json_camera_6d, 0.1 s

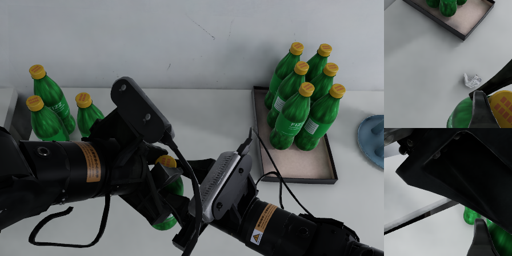R -36 69 452, -84 -32 44, 53 -69 50, 38. L -35 50 425, 53 7 85, 59 69 -43, 28. Camera 721, 5 -56 -83
{"right": {"position": [-0.036, 0.069, 0.452], "rotation": [-0.143, -0.648, -0.748, 0.526, -0.690, 0.497], "gripper": 0.038}, "left": {"position": [-0.035, 0.050, 0.425], "rotation": [0.610, -0.724, -0.321, 0.589, 0.686, -0.427], "gripper": 0.028}}

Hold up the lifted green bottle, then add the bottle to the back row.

{"right": {"position": [-0.036, 0.070, 0.453], "rotation": [-0.143, -0.646, -0.749, 0.525, -0.692, 0.496], "gripper": 0.000}, "left": {"position": [-0.035, 0.050, 0.426], "rotation": [0.610, -0.724, -0.321, 0.589, 0.686, -0.427], "gripper": 0.000}}
